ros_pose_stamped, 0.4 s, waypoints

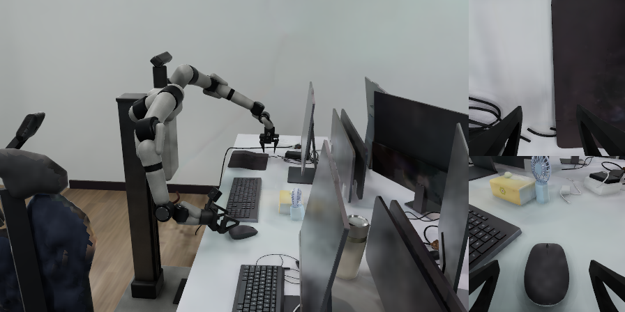R 337 -396 82, 80 53 -27, 55 -83 0, 88. L 455 403 68, 1 -2 -100, -100 8 -1, 54. Camera 496 -1749 822, -10 93 -34, 99 11 0
right_pose: {position: {x: 0.3368, y: -0.3959, z: 0.0816}, orientation: {x: -0.762, y: -0.230, z: -0.580, w: 0.173}}
right_gripper: {position: 0.0885}
left_pose: {position: {x: 0.4548, y: 0.4034, z: 0.0684}, orientation: {x: 0.678, y: -0.735, z: 0.011, w: 0.002}}
left_gripper: {position: 0.0536}

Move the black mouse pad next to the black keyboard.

right_pose: {position: {x: 0.3354, y: -0.4000, z: 0.0805}, orientation: {x: -0.770, y: -0.229, z: -0.571, w: 0.168}}
right_gripper: {position: 0.0899}
left_pose: {position: {x: 0.4500, y: 0.4196, z: 0.0683}, orientation: {x: 0.691, y: -0.723, z: -0.002, w: -0.002}}
